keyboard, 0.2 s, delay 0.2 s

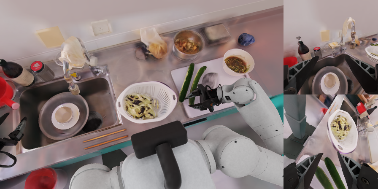R 238 809 298, -68 73 7, -50 -53 69, 48. L -525 678 185, 22 27 94, 97 1 -23, 82. Camera 1140, 0 92 39, 100 0 0

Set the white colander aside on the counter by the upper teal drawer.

R> a22 f3 s15 k1 q2 j2
